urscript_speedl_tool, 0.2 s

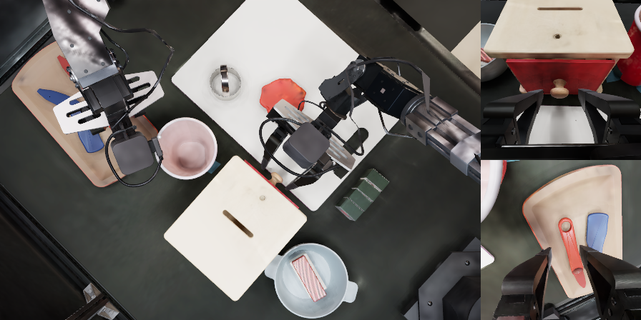R -204 672 126, -18 98 -8, -89 -20 -42, 33. L 64 684 30, -54 58 -62, -75 0 66, 45. Camera 741, 0 100 8, 100 0 0

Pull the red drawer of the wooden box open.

speedl(in_tool([0.006, -0.228, -0.097, 0.23, -0.07, 0.40]), a=5) # right
rq_move(100) # right
speedl(in_tool([-0.002, 0.001, -0.003, 0.00, 0.00, 0.00]), a=5) # left
rq_move(33) # left
